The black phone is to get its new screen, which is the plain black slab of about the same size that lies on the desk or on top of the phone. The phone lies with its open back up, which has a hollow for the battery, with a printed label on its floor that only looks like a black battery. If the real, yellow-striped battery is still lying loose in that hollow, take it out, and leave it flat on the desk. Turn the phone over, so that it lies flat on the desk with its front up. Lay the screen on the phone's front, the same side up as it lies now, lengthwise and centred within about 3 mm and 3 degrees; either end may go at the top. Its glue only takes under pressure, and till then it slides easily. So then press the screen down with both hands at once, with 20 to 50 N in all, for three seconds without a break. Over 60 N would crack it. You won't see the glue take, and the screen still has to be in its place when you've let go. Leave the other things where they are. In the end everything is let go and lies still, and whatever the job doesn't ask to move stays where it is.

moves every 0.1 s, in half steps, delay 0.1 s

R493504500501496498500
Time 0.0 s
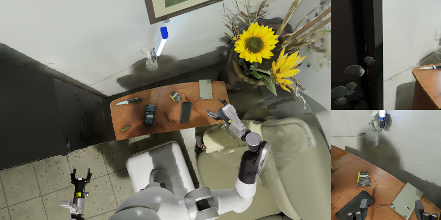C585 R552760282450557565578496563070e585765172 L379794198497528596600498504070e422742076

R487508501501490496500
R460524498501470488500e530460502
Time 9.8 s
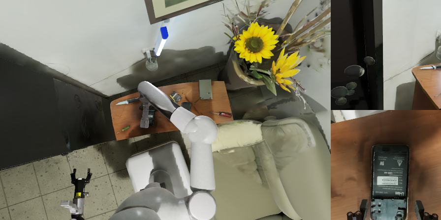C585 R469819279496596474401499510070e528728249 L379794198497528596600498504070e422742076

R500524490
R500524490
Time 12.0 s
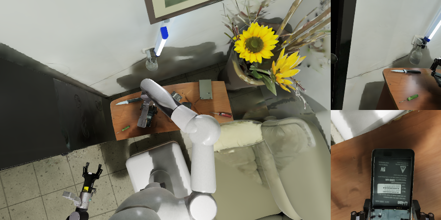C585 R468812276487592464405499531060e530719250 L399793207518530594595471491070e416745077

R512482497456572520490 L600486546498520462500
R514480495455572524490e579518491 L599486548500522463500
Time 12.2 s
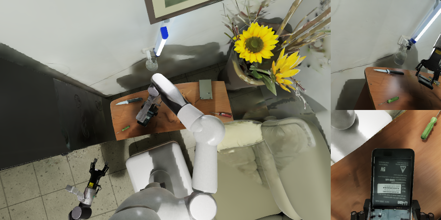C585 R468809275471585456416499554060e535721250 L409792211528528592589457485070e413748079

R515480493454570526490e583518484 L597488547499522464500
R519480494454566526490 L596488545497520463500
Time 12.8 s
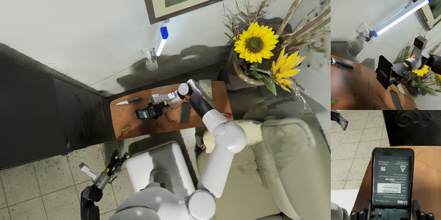C585 R470800273419542460467524591060e559730243 L439789226557513581559425471070e407768095

R513482489442538525490 L575484617498520462500
R514484488439534522490 L571482629498520462500
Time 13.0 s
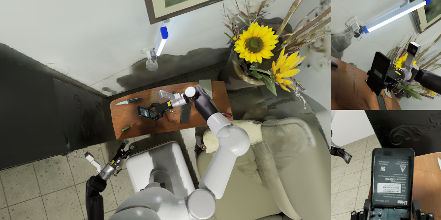C585 R470797273409525466478541589060e563734240 L447789236564506577545416469070e408777107

R511482488436532520490 L567480636500518463500
R513484489434530519490 L568482634500518463500
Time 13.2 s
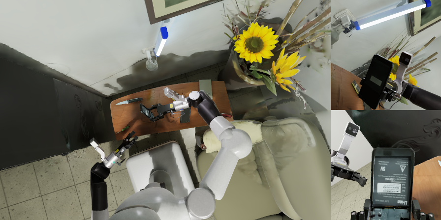C585 R471795272404510474485559580060e567737237 L454788249569498572531411468070e411784123

R513482489435528514490 L552484625500516470500
R513482489436528510490 L535486615499512477500
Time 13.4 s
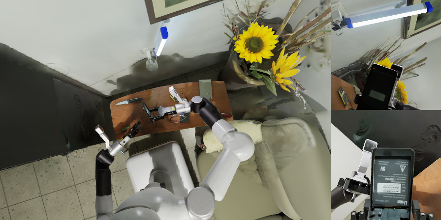C585 R472792271401497487489579560060e571739234 L462787265573487567514407467070e414788142

R512482491448524507490e547504460 L512488588499506487500
R510488490459518505490e540502462 L499492562499504494500e476486569
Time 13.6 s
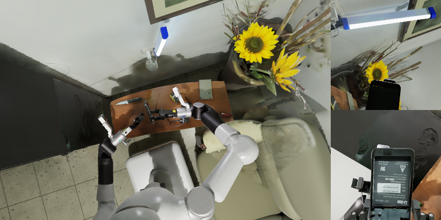C585 R473791271400493497492590544060e575739230 L464785275574484565509406467070e414787153

R508492496476510502490 L495496534e470490538
R504498495490502500490 L495502514
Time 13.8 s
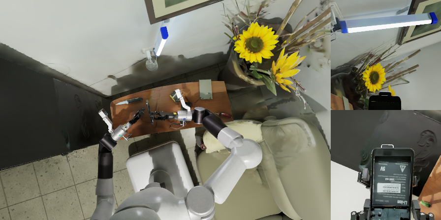C585 R474790270400492501493593536060e578740228 L463785278574483565507406467070e413786157

R502496501 L500502503
hold
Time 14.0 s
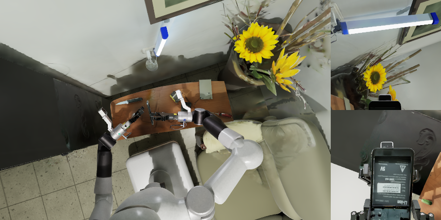C585 R474790270400492502493594534060e579739227 L463785279575483564507406467070e411786158

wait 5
L500502503
L505504504500498500500
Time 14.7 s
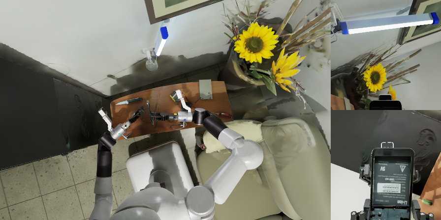C585 R474790270400492502493594534060e579739227 L463785279575483565507406467070e411786159

L515502506
L528502506
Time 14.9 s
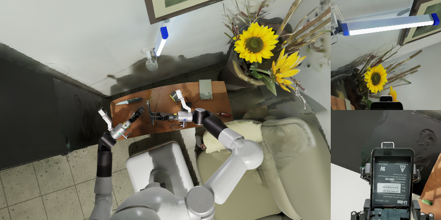C585 R474790270400492502493594534060e579739227 L464785280574483565508406467070e412786159

L532502506e498498509
L532500506e495496511
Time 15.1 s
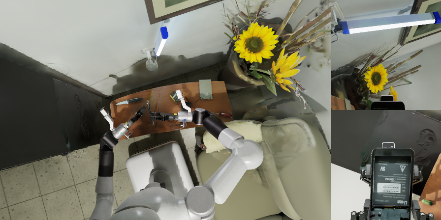C585 R474790270400492502493594534060e579739227 L467785280574483566507406467070e412786160

L522502504
L512500501
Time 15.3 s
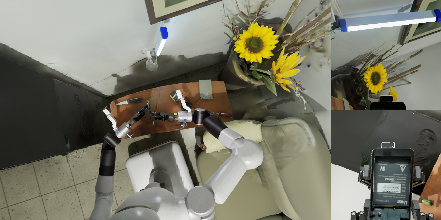C585 R474790270400492502493594534060e579739227 L469786281574483565508406467070e412786160

L504500501501500498478
L504500501501500498478
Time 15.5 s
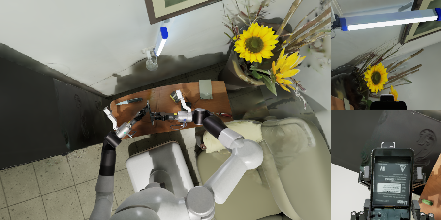C585 R474790270400492502493594534060e579739227 L470786281574483565508406467066e412786161

L502500501500500500486
L502500501500500500489e492498501
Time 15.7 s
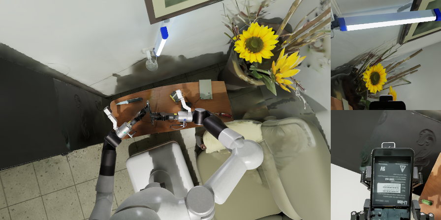C585 R474790270400492502493594534060e579739227 L470786281574482565507406466059e412786161

L502500501500500500489
L503502500502500501489
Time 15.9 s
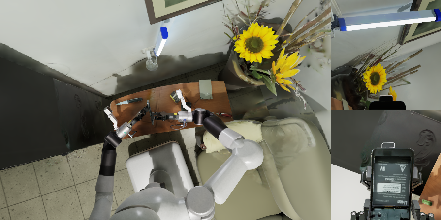C585 R474790270400492502493594534060e579739227 L470785281574482565507406466059e411785161

hold
hold
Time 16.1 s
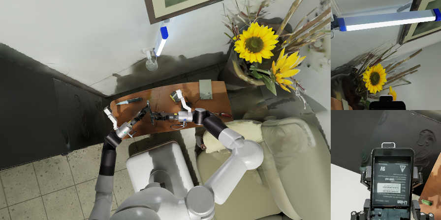C585 R474790270400492502493594534060e579739227 L470785281574482565507406466059e411785161

hold
hold
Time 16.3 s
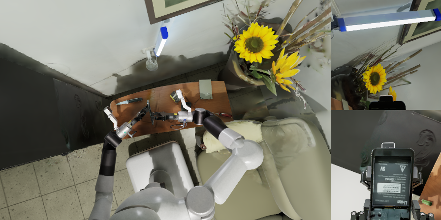C585 R474790270400492502493594534060e579739227 L470785281574482565507406466059e411785161

R498500499500500500514
R498500499500500500509
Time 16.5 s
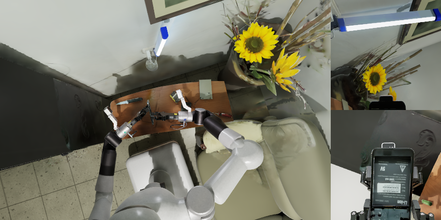C585 R474790270400492502493594534061e579739227 L470785281574482565507406466059e411785161

R498500499500500500507
L497496500
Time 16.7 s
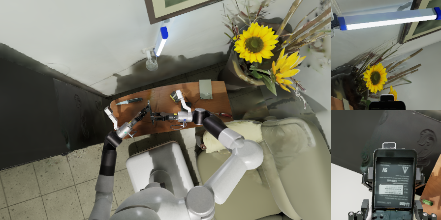C585 R474789270400491502492594534067e579739227 L471786281574482565508406466059e411785161

L497496500
L497496500
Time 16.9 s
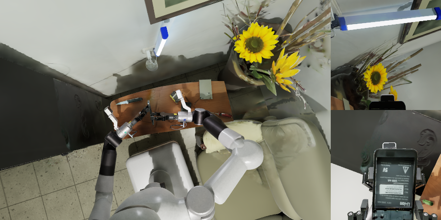C585 R474789270400491502493594534068e579739227 L470786281574482565508406466059e411785161

hold
R514502501
R528504499
R561510495
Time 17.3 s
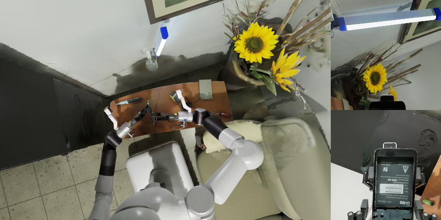C585 R476789270400491502492594534068e580739227 L470786281574482565507406466059e411785161

R586514491 L500502500
R574520497498506486500 L504510498501506516490e470492510
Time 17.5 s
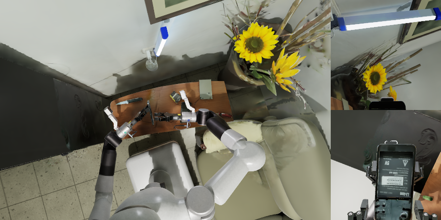C585 R482789269400490502491594534068e581738225 L470786281574482565507406466059e411785161

R549522501498510476500 L506518495503510527490e457488515
R540520500498514462500 L510528490507518548490
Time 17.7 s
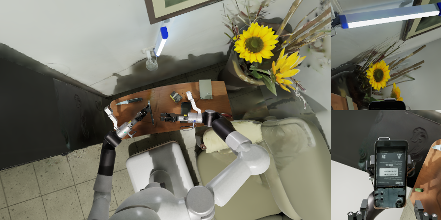C585 R488792269400497505499594533068e585735222 L471787281576487563513407466059e408784162

R544526500498518449500 L519540484510524564490
R549520501499520447500 L518538486512526568490
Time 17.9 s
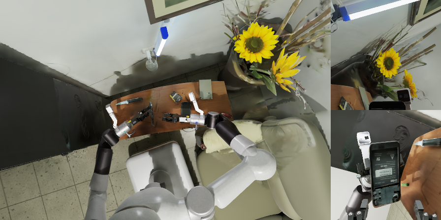C585 R493797269403519512522593531068e591728216 L473793279583506556533414460059e401781166

R547520500499520444500 L518538486512528571490
R546520502499522444500 L518540486512528571490
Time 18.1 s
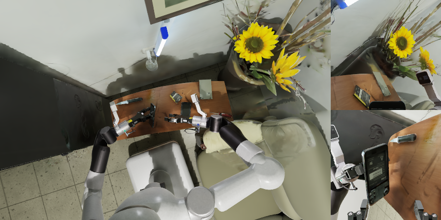C585 R497800269408535517538588528068e594724211 L474797277584521550546423455059e398779169

R545518503500522446500 L518538486512528571490
R544518500499520444500 L519540484512528571490
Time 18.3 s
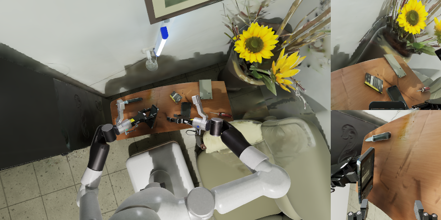C585 R504804269423559525564574522068e598720204 L476803275578547541562444445059e394774176

R543518499499520444500 L519536487514528572490
R540520500499520444500 L524536488512528571490
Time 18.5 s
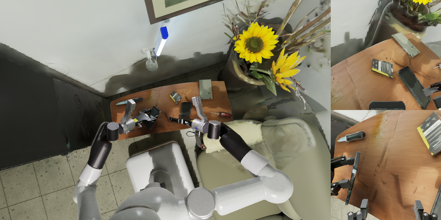C585 R509807269440574530580558516068e599719202 L477808274567565536569464437059e394770183

R540522500499520444500 L525534486512528568490
R533520499497518446500 L521532488510524554490
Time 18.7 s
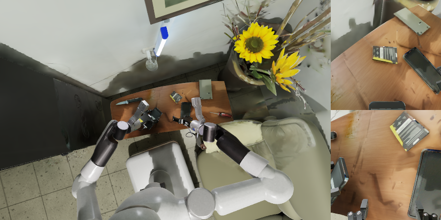C585 R514810269455583533589544509068e598719203 L478811273555576534570480431059e396767187

R533522499497518446500 L516534492506518542490
R526520499497516453500 L507538498503508522490
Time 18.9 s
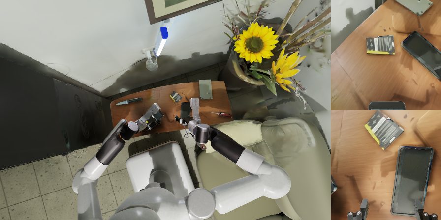C585 R521813270483592535598519499068e596721209 L480816271540586532566497425059e399763193

R518518496498512462500 L508538499501504508490e504486515
R508510499499506477500 L500540500e495486511
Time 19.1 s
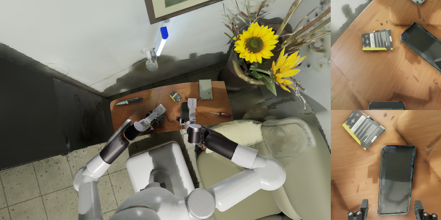C585 R523815269498594535600504494068e592724215 L482820271539586532565499424059e401762195

R500506500499502492500 L494536501
L494522501
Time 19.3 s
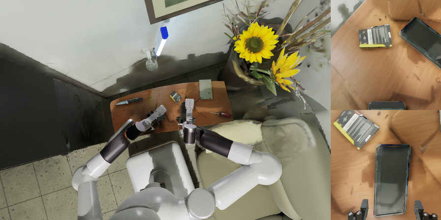C585 R523815269502594535600501494068e591725217 L482822272539586533564500423059e400761196

L495518496
L494518495
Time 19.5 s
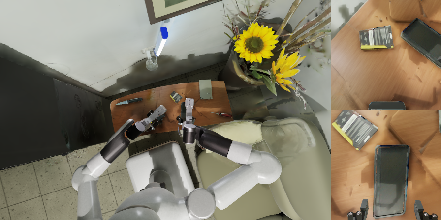C585 R523815269502594535600500494068e591725217 L482822272539586533564500423059e400761196

L494518495e495494504
L493518492e495494504
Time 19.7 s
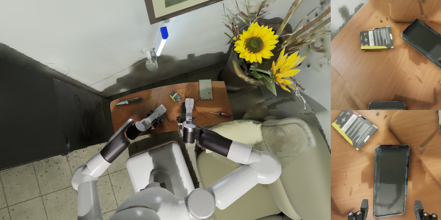C585 R523815269502594534600500493068e591725217 L482822272539586533564500423059e400761196

L492516491
L492518491
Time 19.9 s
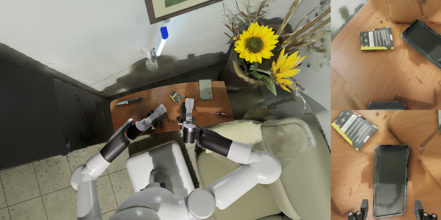C585 R523815269502594534600500493068e591725217 L482822272539586533564500423059e400760197

L492518491
L492516491
L492516491
L492518491498500503514
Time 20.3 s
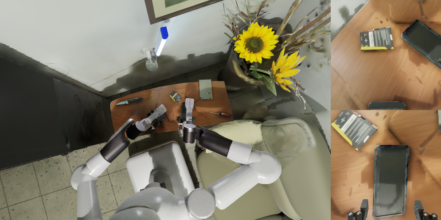C585 R523815269502594534600500493068e591725217 L482822272539586533564500423059e400760197

L492518491498500503512
L492514494496500502509
